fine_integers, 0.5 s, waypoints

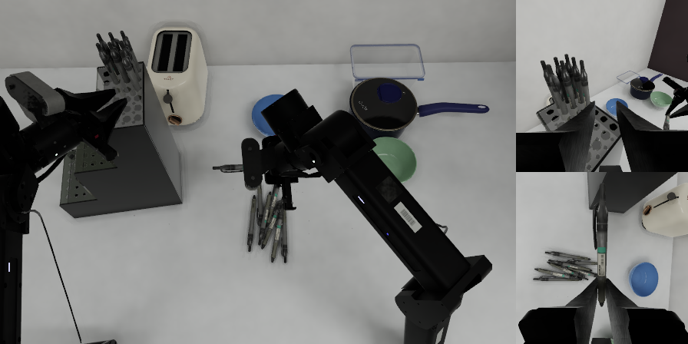R 345 -10 230, 29 37 -88, 94 7 34, 9. L 378 226 396, 75 -62 -22, -63 -78 1, 25. Camera 0 0 902, 44 1 -90, 0 -100 -1
34512,-1039,23029,-19857,-22764,-7561,947,37832,22624,39577,20488,-7225,16286,2480

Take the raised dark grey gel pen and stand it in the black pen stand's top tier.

31753,-1878,26109,-22076,-17914,-8973,0,32073,18178,39323,20411,-4940,14753,2578
